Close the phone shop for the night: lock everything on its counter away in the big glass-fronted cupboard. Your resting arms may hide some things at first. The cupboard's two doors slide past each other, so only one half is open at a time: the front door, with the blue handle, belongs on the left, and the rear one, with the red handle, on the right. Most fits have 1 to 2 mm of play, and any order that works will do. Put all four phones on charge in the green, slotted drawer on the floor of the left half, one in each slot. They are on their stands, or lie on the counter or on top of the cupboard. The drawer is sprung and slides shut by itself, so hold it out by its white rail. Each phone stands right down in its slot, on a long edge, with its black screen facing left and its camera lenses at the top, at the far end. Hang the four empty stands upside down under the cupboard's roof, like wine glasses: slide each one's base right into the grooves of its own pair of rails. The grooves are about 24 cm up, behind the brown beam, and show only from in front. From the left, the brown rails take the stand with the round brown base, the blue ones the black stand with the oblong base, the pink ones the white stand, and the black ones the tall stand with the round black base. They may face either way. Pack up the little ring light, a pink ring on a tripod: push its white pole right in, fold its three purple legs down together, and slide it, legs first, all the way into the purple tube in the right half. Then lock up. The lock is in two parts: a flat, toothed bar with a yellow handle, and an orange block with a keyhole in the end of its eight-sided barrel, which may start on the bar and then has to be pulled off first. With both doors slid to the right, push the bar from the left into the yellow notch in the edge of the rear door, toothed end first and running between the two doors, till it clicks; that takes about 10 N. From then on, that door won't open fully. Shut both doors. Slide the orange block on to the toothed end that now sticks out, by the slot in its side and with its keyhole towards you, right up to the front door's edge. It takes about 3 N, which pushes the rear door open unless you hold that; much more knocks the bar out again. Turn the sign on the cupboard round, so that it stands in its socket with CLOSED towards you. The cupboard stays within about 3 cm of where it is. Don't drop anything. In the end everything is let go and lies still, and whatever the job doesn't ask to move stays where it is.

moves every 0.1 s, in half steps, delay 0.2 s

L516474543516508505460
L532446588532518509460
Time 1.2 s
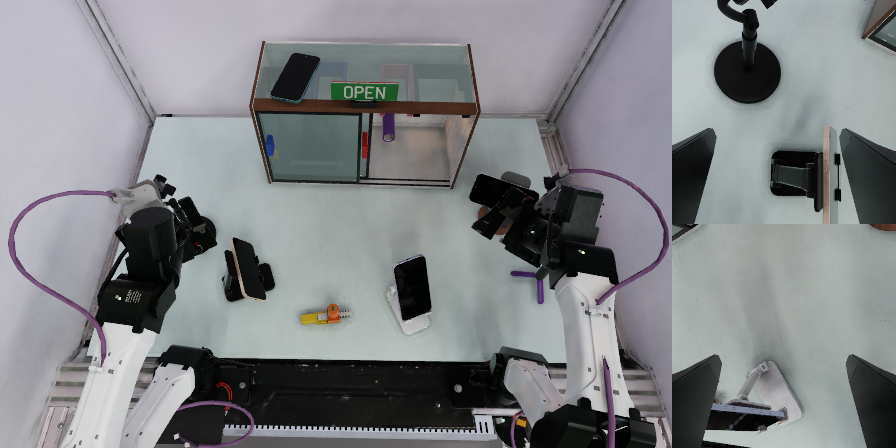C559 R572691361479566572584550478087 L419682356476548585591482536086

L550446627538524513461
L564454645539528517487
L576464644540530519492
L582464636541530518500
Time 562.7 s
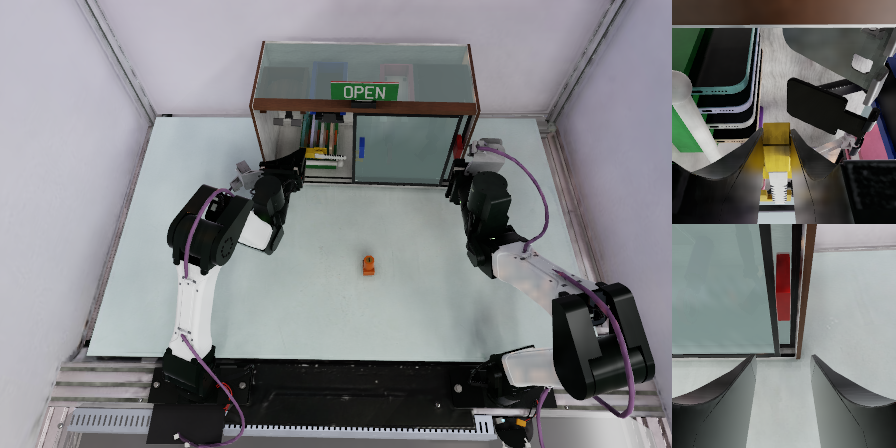C559 R562691400504517598600500496037 L471709429510500599499400500018

hold
hold
hold
L506500500
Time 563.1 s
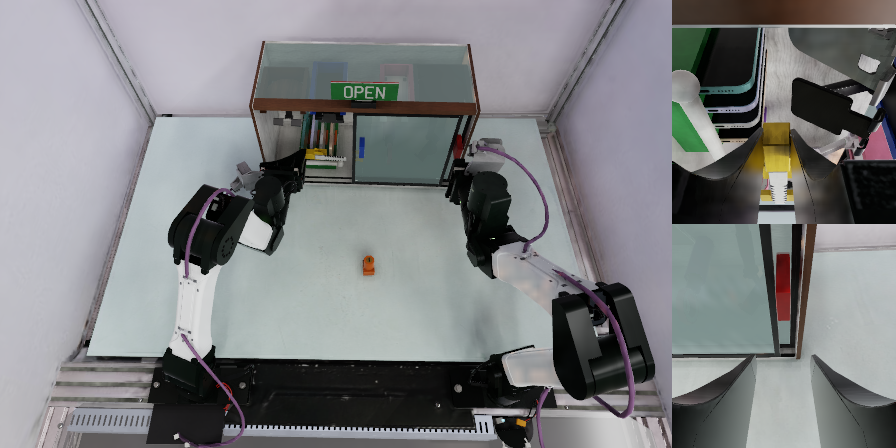C559 R562691400504517598600500496037 L471710429510500599499400500018

L513500502
L515500502
L516498505503498501490
L521494506
L525490507
L519484509
L512476511506498500490
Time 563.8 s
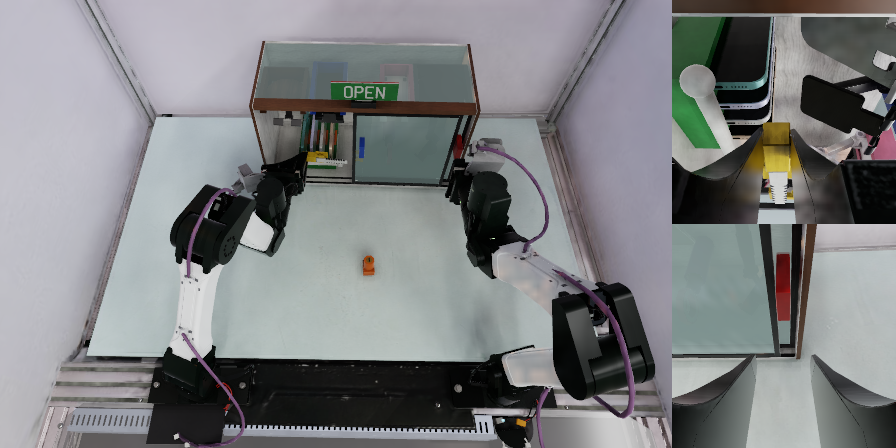C559 R562691400504517598600500496037 L472713429511502599500400502018

L506474513506496500490
L506474513506496500490
L506472513506496500490
L505474511506498500490
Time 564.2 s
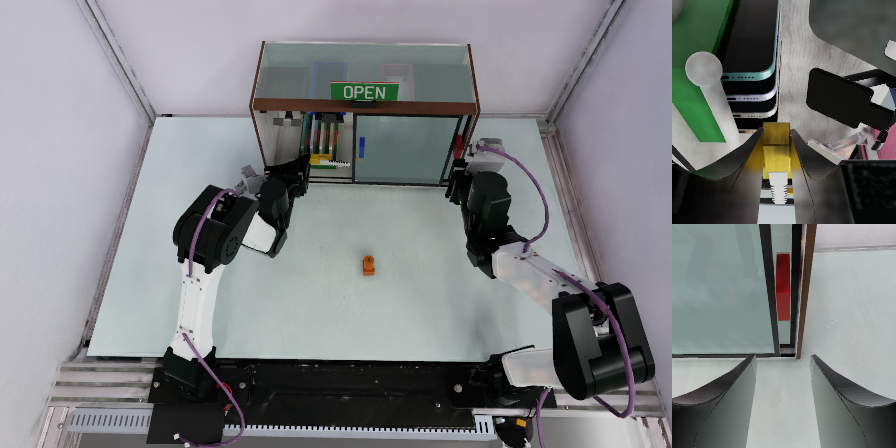C559 R562691400504517598600500496037 L474714428511503599500400503018

L506484505
L503490501
L502494499
L500494500
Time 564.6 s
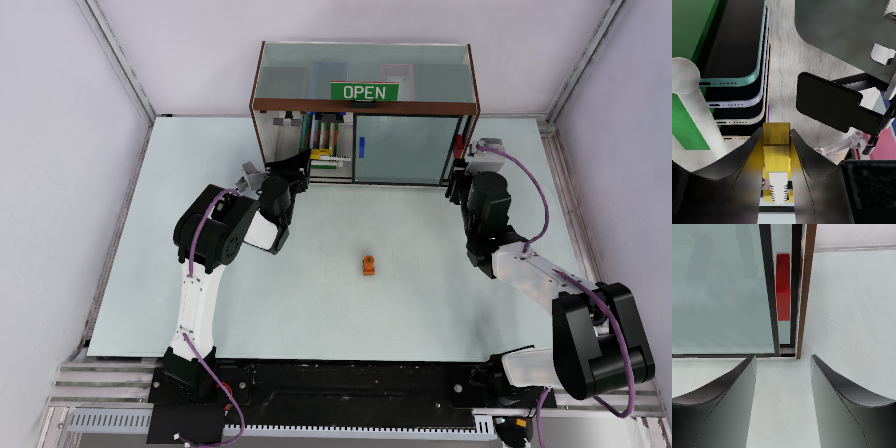C559 R562691400504517598600500496037 L474711430510501600499400501018

L500492500
L500492500
L500492500
L500492500
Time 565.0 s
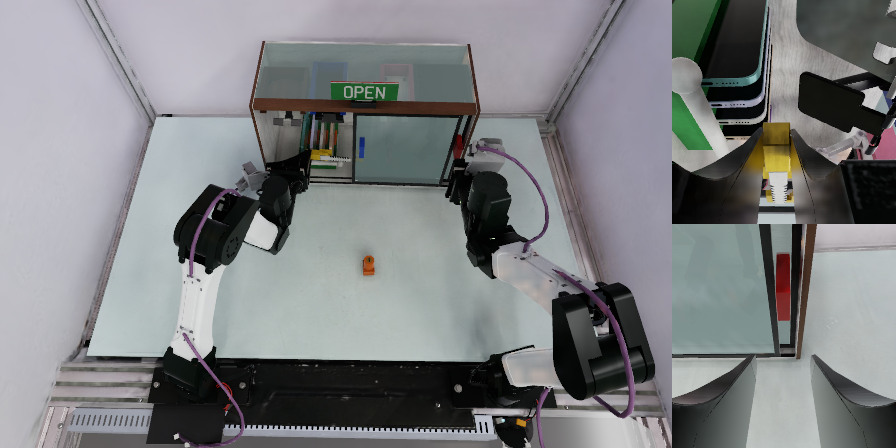C559 R562691400504517598600500496037 L474712430510501600500400501018

L500492500
L500492500
L500492500
L500492500
L500492500
L500492500
L502492499
L500492500
L500494500
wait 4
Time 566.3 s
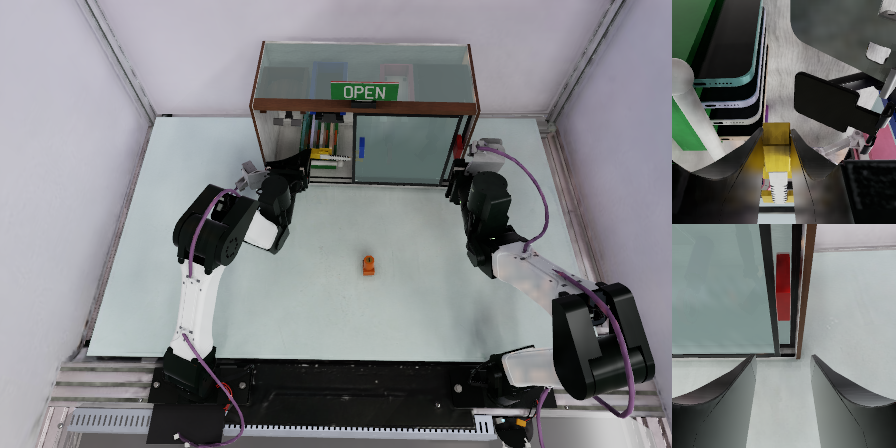C559 R562691400504517598600500496037 L474711430510500600500400500018

L506502498
L509504495501500497490
L515506495
L521506493
L520506496
L522506495
L524508497
L523512495
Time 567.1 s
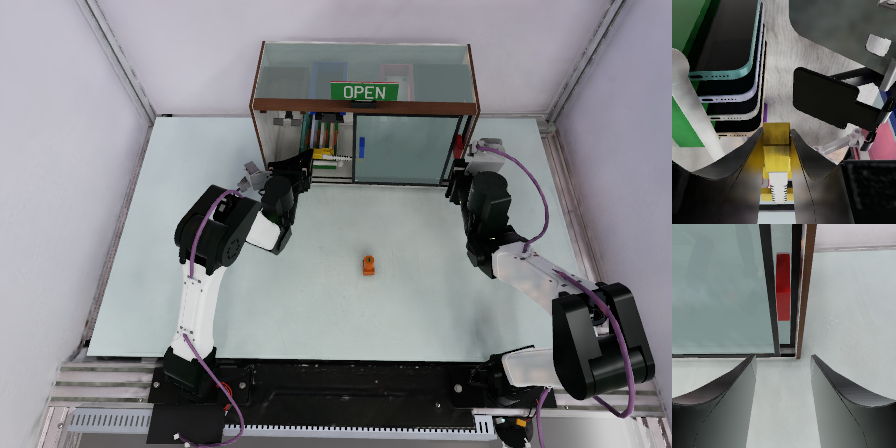C559 R562691400504517598600500496037 L476710429509500600500400500018

L523514495
L523518495
L523520495
L525522494
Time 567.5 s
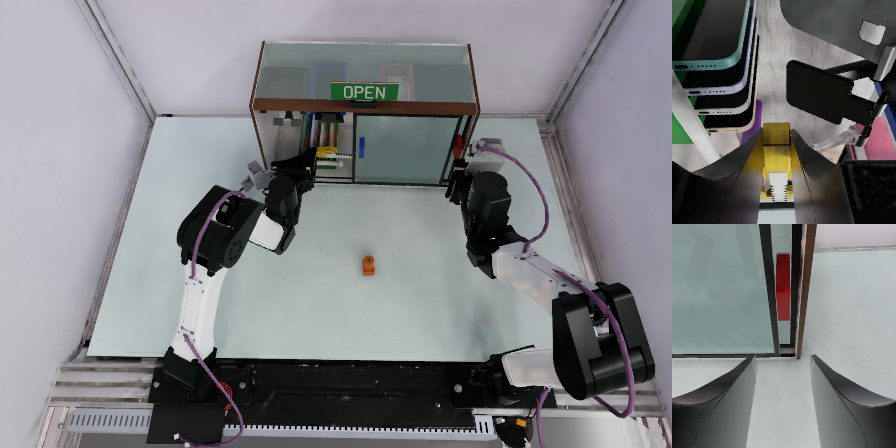C559 R562691400504517598600500496037 L478709429508499600499400499018

L527526494
L525528492
L527530494494502502490
L527534494494504502490
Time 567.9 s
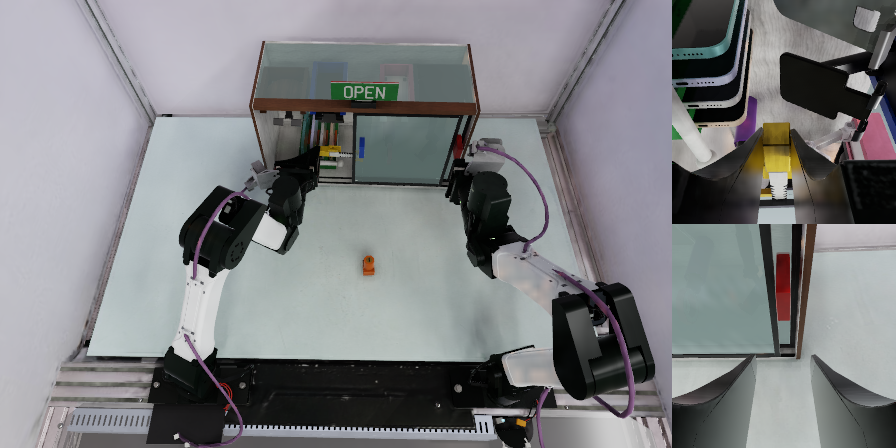C559 R562691400504517598600500496037 L480707429508497600499400497018

L527534494492504502490
L529536491492504502490
L529540491492504502490
L531540492492504502490
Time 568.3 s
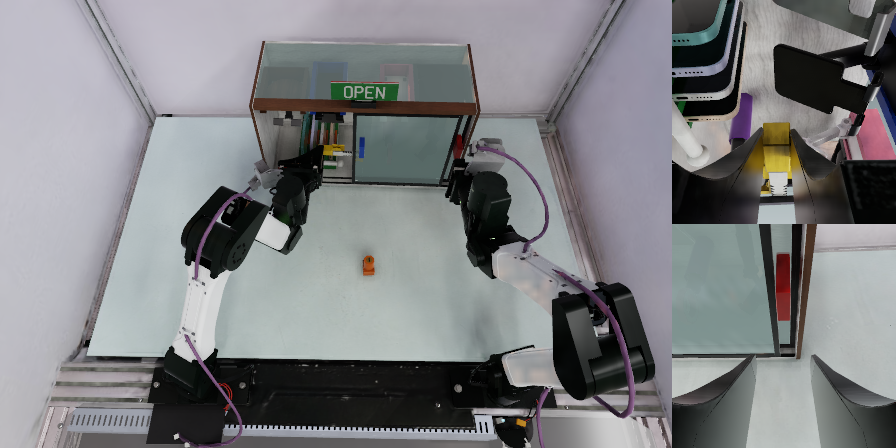C559 R562691400504517598600500496037 L482706429508497600498400497018

L535540491492506502490
L535542491492506502490
L535544491492506502490
L534546489492506502490
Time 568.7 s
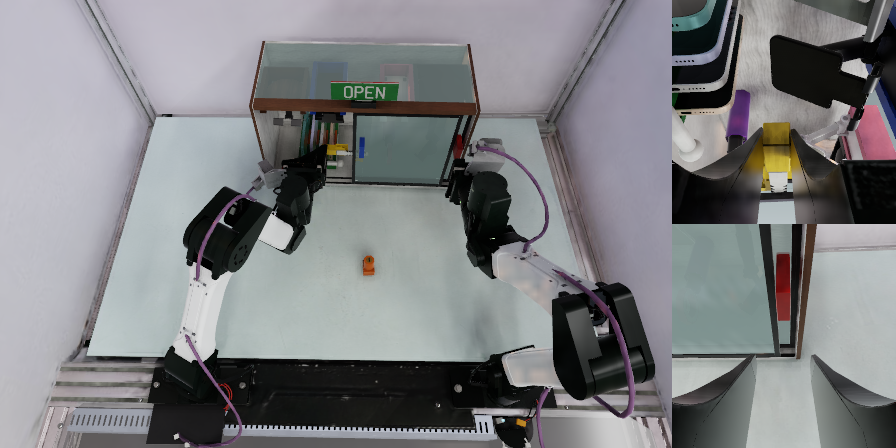C559 R562691400504517598600500496037 L485705429508496600498400496018

L536548489492508502490
L536552489490508503490
L539552490490508503490
L541554489491510505490
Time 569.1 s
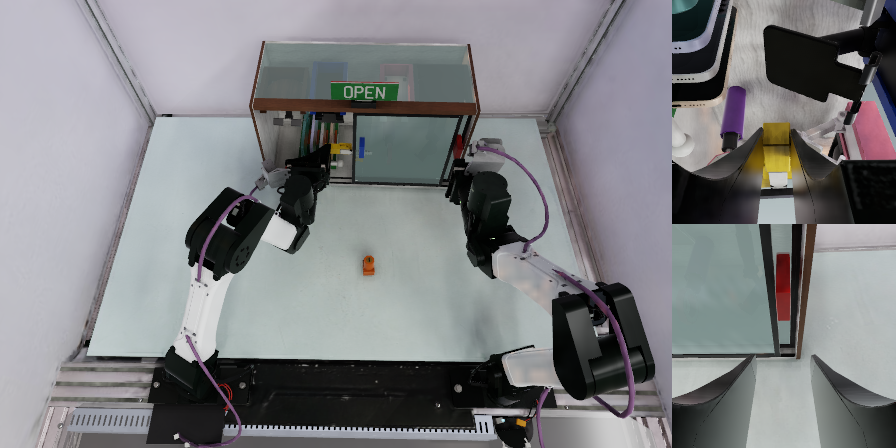C559 R562691400504517598600500496037 L487704428508496600498400496018

L542554487491510505490
L538554488491510505490
L536554487491510505490
L531556486491510505490
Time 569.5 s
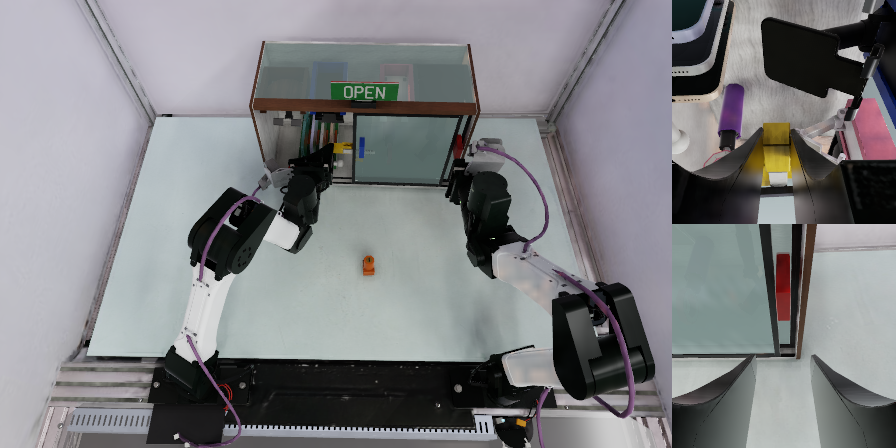C559 R562691400504517598600500496037 L489704429508495600498400495018

L529556487491510505490
L529556487491510505490
L529556487491510505490
L527552487491510505490
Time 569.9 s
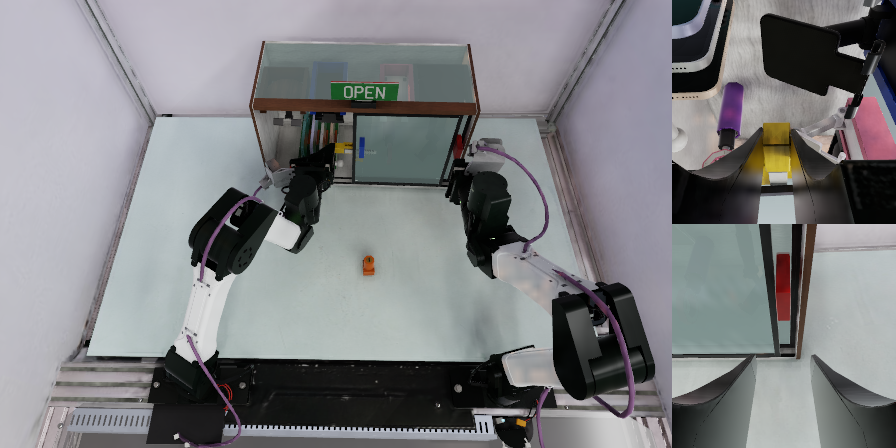C559 R562691400504517598600500496037 L489704429508495600497400495018

L500500500500500500490
L500500500500500500490
hold
hold
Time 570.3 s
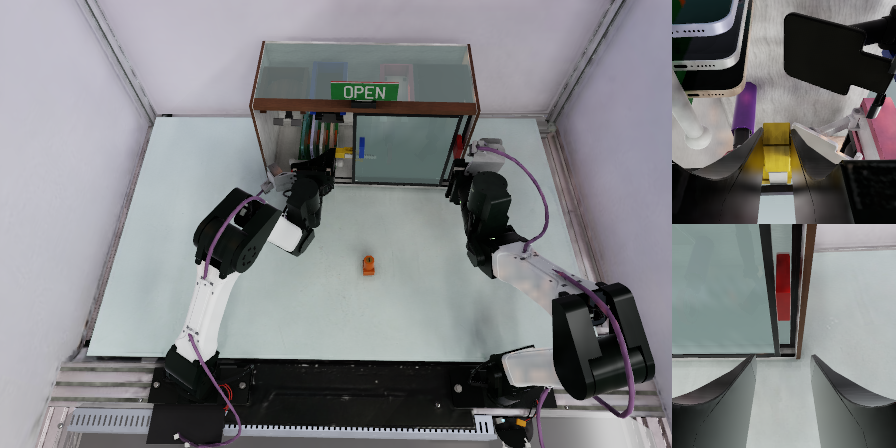C559 R562691400504517598600500496037 L489708428507497600498400497018

L505498496
L508500493498500501490
L513500489
L517502488496500501490
L519504488
L521506487494502502490
L524508488494504502490
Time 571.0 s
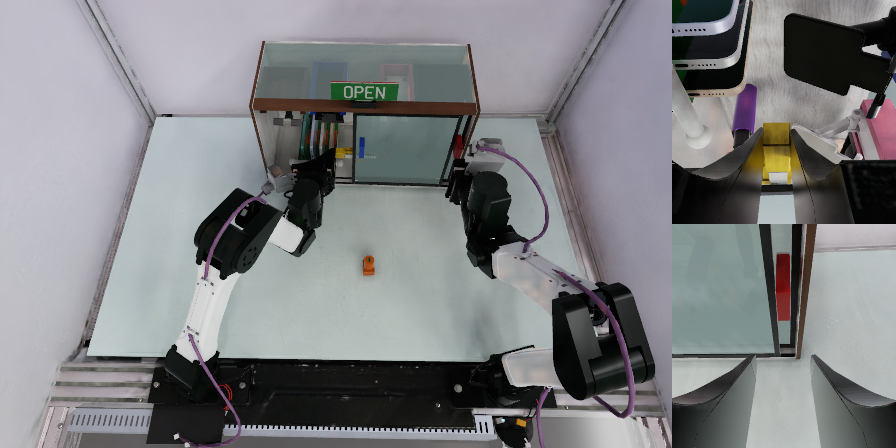C559 R562691400504517598600500496037 L489708428505497600498400497018

L524512488494506502490
L526514490496508501490
L528516489497510503490
L532514488496510501490
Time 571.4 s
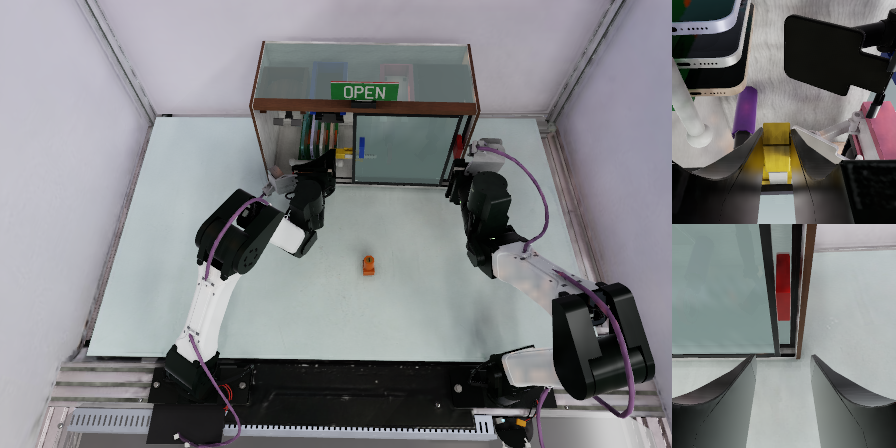C559 R562691400504517598600500496037 L489709428503498600498400498018

L536512487496512501490
L534512487496512501490
L534512487497512503490
L534512487497512503490
L534512487496512501490
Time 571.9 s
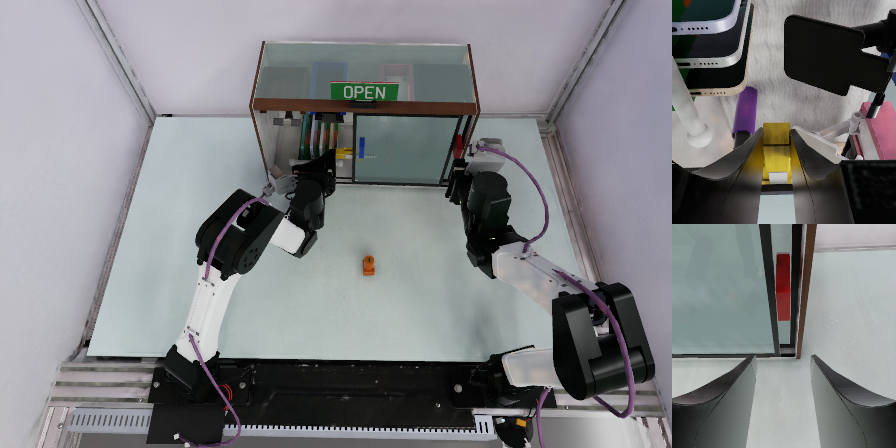C559 R562691400504517598600500496037 L489709428503497600498400498018

L534510487496512501490
L534512487496512501490
L534512487496512501490
L534512487497512503490
L528512489497510503490
L522514491496508501490
L518514492496508501490
L515516493496506501490
L511518495494506502490
L509520495494504502490
L509524495495504504490
L511526496495504504490
L511530496496504501490
L513532496494506502490
L513528496497506503490
L507518496
L506512494
L508506493
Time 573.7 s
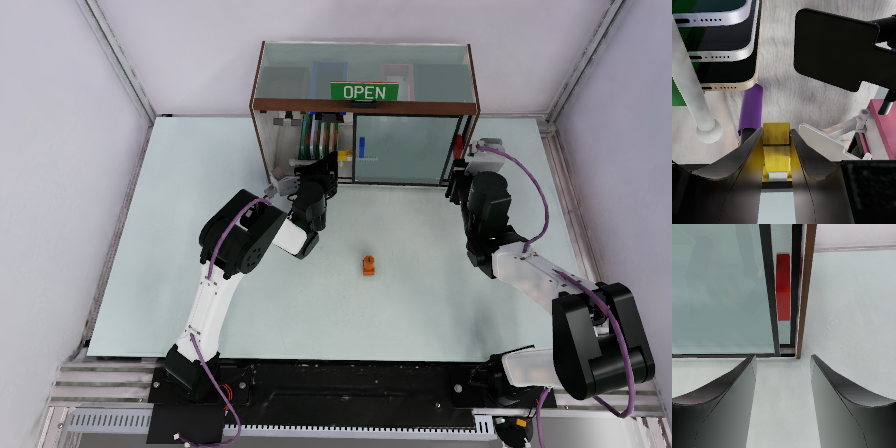C559 R562691400504517598600500496037 L491711428503498600499400498018

L512502492497506503490
L514498491497506503490
L514500491497506503490
L514500491497506503490
L512498492498506501490
L512498492498506501490
L512498492499506503490
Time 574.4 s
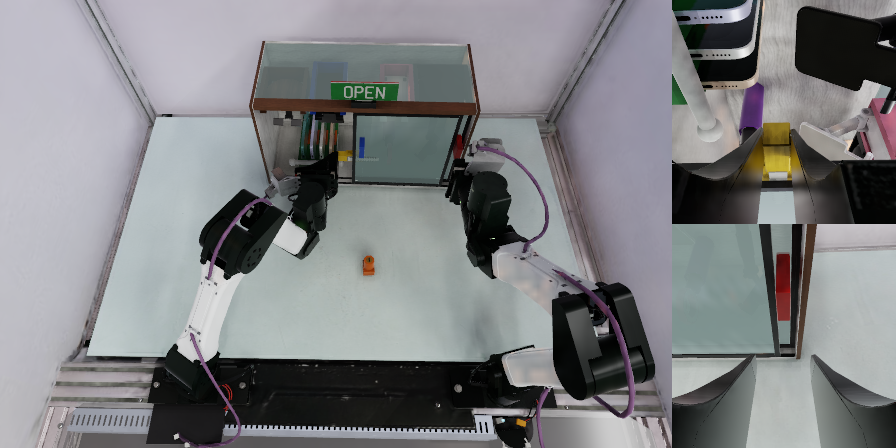C559 R562691400504517598600500496037 L491711428504499600499400499018

L512498492499506503490
L512498492498506501490
L512498492498506501490
L524498488498510501490
L537496484498512501490
L546494479498516501490
L557492476499520503490
L566492471501522502490
L576490468501526502490
L587488464501528502490
L597486461501532502490
